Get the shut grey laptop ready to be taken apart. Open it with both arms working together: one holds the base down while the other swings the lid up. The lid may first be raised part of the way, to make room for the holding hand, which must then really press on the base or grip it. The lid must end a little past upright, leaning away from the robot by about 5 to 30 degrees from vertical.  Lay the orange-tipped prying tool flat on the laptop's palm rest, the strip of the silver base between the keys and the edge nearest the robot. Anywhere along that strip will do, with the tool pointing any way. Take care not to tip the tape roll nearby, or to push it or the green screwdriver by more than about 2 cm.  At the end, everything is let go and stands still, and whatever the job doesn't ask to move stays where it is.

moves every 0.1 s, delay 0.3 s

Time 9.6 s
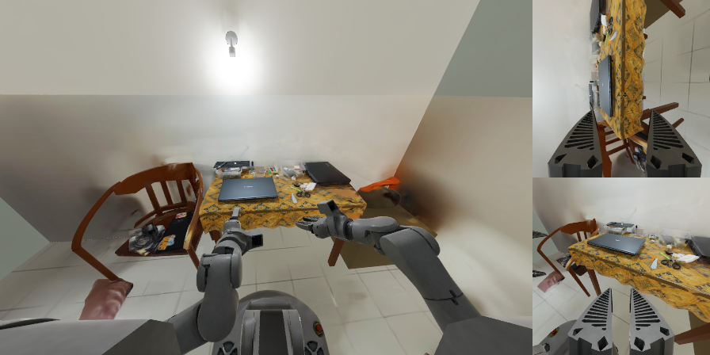C530 R542631380455558568584499555042e590604244 L474627372492547588508588453119e418595263 E500530

B522505500
B523506500
B523506500
B523506500
B522505500
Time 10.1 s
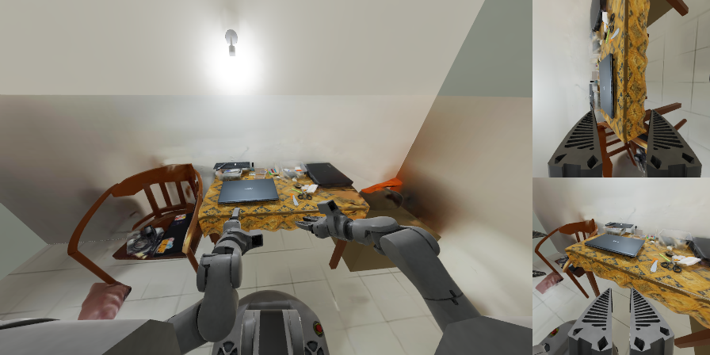C530 R542631380455558568584499555042e590604244 L474627372492547588508588453119e418595263 E500530

B522505500
B522505500
B522505500
B522505500
B522505500
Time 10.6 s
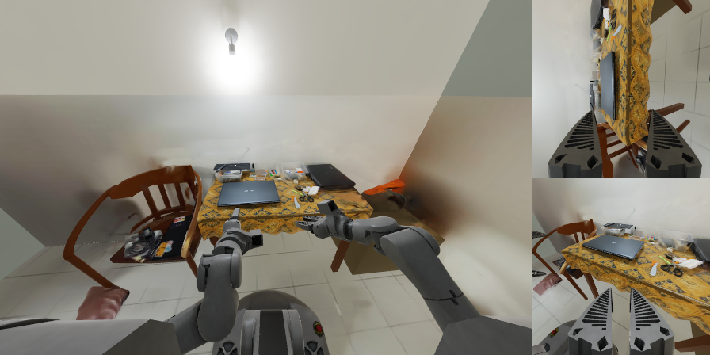C530 R542631380455558568584499555042e590604244 L474627372492547588508588453119e418595263 E500530

B522505500
B522505500
B522505500
B523505500
B523506500
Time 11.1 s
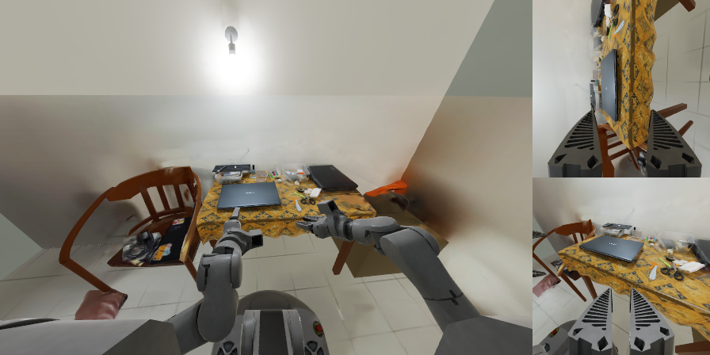C530 R542631380455558568584499555042e590604244 L474627372492547588508588453119e418595263 E500530

B523506500
B522506500
B522505500
B522505500
B522505500
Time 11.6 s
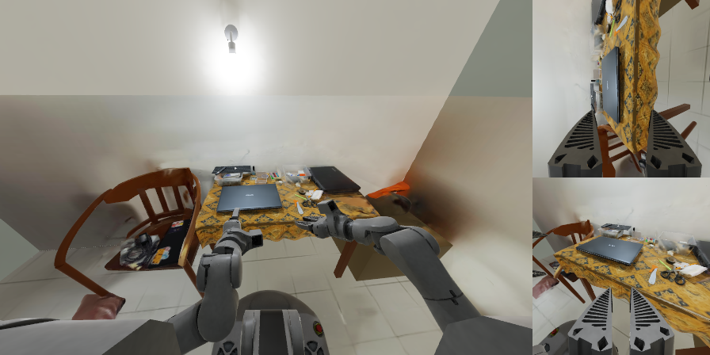C530 R542631380455558568584499555042e590604244 L474627372492547588508588453119e418595263 E500530

B522505500
B522505500
B522505500
B522505500
B522505500
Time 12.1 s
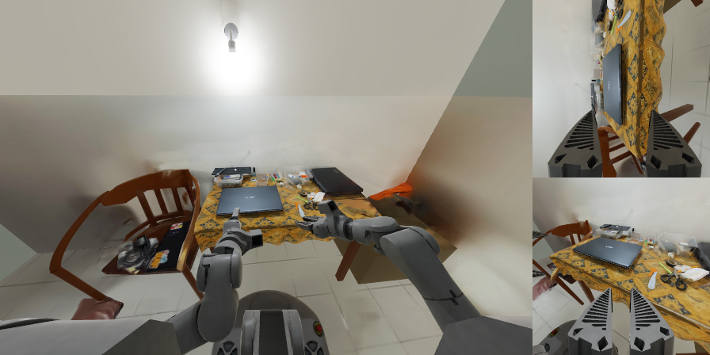C530 R542631380455558568584499555042e590604244 L474627372492547588508588453119e418595263 E500530

B522505500
B522505500
B523506500
B523506500
B523506500
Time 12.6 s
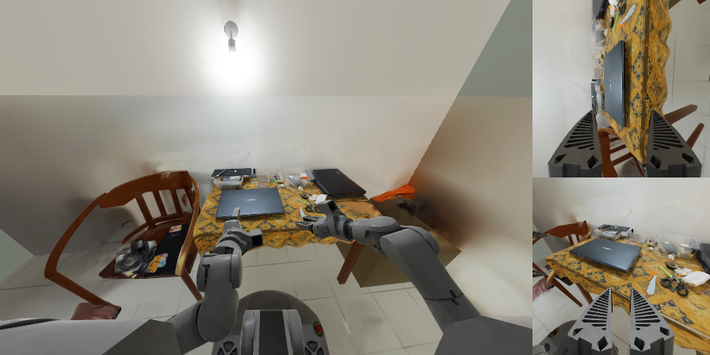C530 R542631380455558568584499555042e590604244 L474627372492547588508588453119e418595263 E500530

B522505500
B522505500
B522505500
B522505500
B522505500
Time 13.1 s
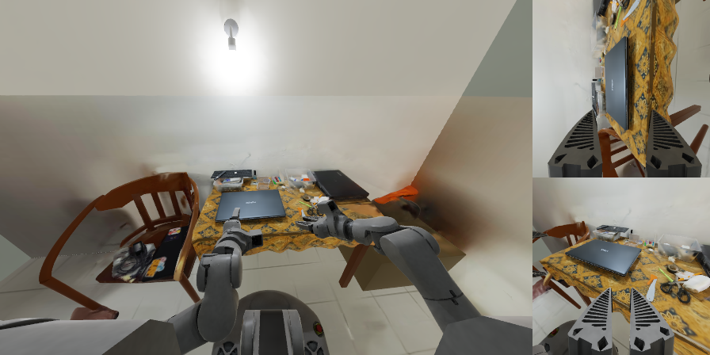C530 R542631380455558568584499555042e590604244 L474627372492547588508588453119e418595263 E500530

B522505500
B522505500
B522505500
B522505500
B523505500
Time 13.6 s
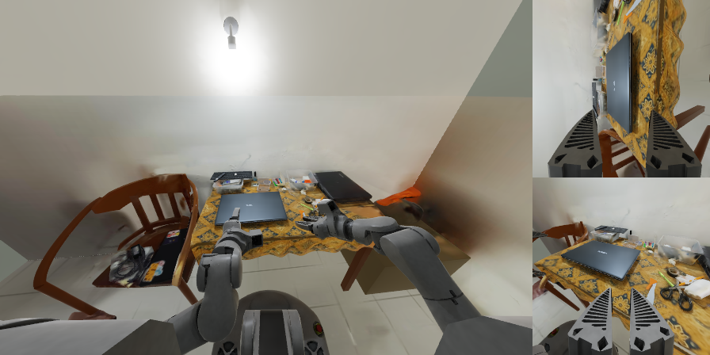C530 R542631380455558568584499555042e590604244 L474627372492547588508588453119e418595263 E500530

B523506500
B523506500
B522506500
B522505500
B522505500
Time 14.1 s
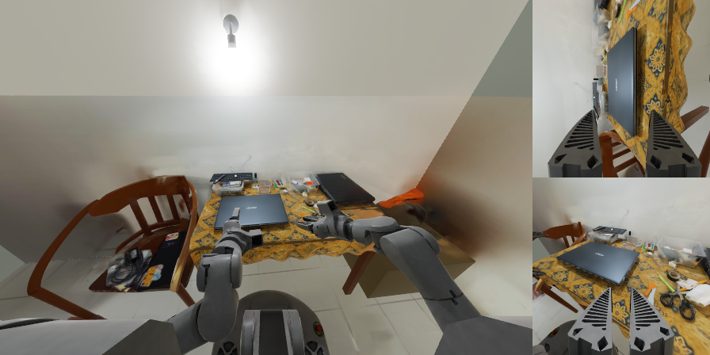C530 R542631380455558568584499555042e590604244 L474627372492547588508588453119e418595263 E500530

B522505500
B517504500
B513503500
B508503500
B505502500
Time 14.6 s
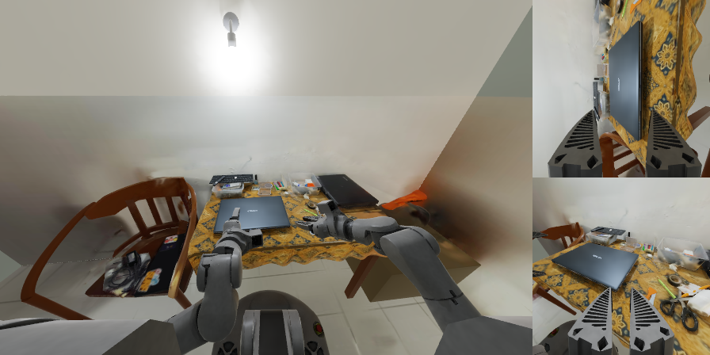C530 R542631380455558568584499555042e590604244 L474627372492547588508588453119e418595262 E500530

hold
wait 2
L500510509
L500521518
L498520521e508506496
L497515520500499499500e511508490
